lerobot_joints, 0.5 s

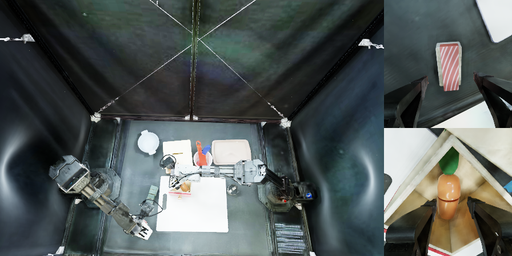R joints -4 37 -25 0 80 46, 28 39 66, -1 -4 -100, 65 -76 3, 40. L joints -39 -1 36 0 52 -100, -195 238 51, -1 0 -100, -50 -87 1, 62. Camera -214 10 1241, 43 -1 -90, 2 -100 2
{"right_j1.pos": -3.9, "right_j2.pos": 36.6, "right_j3.pos": -24.9, "right_j4.pos": 0.2, "right_j5.pos": 79.6, "right_j6.pos": 45.9, "right_grip.pos": 64, "left_j1.pos": -38.6, "left_j2.pos": -0.6, "left_j3.pos": 35.6, "left_j4.pos": -0.1, "left_j5.pos": 52.5, "left_j6.pos": -99.5, "left_grip.pos": 100}

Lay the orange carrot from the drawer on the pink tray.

{"right_j1.pos": -4.0, "right_j2.pos": 35.7, "right_j3.pos": -23.4, "right_j4.pos": -0.1, "right_j5.pos": 77.3, "right_j6.pos": 46.6, "right_grip.pos": 62, "left_j1.pos": -37.9, "left_j2.pos": 1.5, "left_j3.pos": 37.6, "left_j4.pos": -0.4, "left_j5.pos": 49.1, "left_j6.pos": -98.7, "left_grip.pos": 100}
